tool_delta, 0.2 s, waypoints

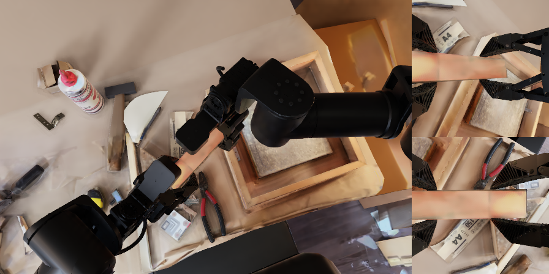R 17 847 183, -13 98 -15, -73 1 68, 44. L -50 844 109, 41 77 50, 75 3 -66, 46. Camera 983, 0 98 21, 100 0 0

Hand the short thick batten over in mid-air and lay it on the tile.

R501500500500500500456 L501500499500500500526
